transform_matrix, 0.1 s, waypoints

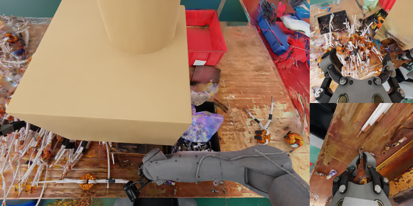R 191 65 13, -11 24 -96, 78 62 7, 8. L 351 447 393, 75 -31 -59, -37 -93 2, 121. Camera 197 24 802, 42 -1 -91, 0 -100 1
right matrix: -0.615 0.781 -0.112 0.191 0.745 0.621 0.244 0.065 0.260 0.067 -0.963 0.013; gripper: 0.008
left matrix: 0.554 -0.368 0.747 0.351 -0.198 -0.929 -0.311 0.447 0.809 0.024 -0.587 0.393; gripper: 0.121

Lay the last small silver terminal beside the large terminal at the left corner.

right matrix: -0.610 0.784 -0.113 0.191 0.749 0.617 0.243 0.065 0.261 0.063 -0.963 0.023; gripper: 0.000
